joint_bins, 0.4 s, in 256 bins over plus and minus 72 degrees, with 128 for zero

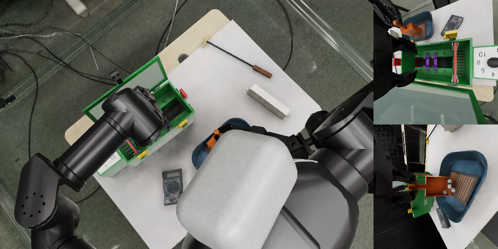R joints -10 -76 90 -132 138 16 45, 213 -144 171, 69 40 -60, -42 90 11, 18. L joints -78 16 -95 -96 -132 -67 26, 391 -48 183, -1 -22 -98, 100 -6 0, 52. Camera 153 42 1222, 14 -12 -98, -66 -75 0

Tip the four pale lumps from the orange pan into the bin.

139 133 127 144 156 144 132 5 128 128 128 128 128 128 128 149
